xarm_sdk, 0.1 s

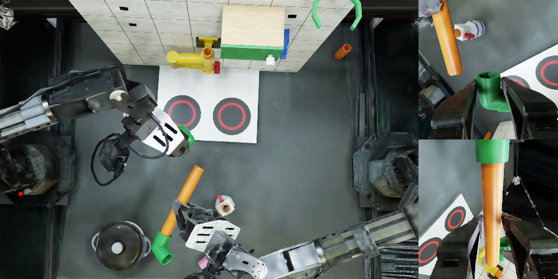R -73 63 226, 43 70 -57, 17 56 81, 21. L 45 68 237, -39 -34 -86, 54 67 -51, 29. Camera -2 0 949, 9 1 -100, 1 -100 -1
right.set_servo_cartesian([-73.3, 63.3, 226.1, 125.0, 6.8, 153.1])
right.set_gripper_position(260)
left.set_servo_cartesian([44.9, 67.6, 236.6, -149.1, -4.1, 138.3])
left.set_gripper_position(362)

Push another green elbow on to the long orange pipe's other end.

right.set_servo_cartesian([-73.1, 63.2, 226.1, 125.0, 6.8, 153.1])
right.set_gripper_position(0)
left.set_servo_cartesian([46.8, 35.3, 244.9, -145.9, -4.0, 142.0])
left.set_gripper_position(0)
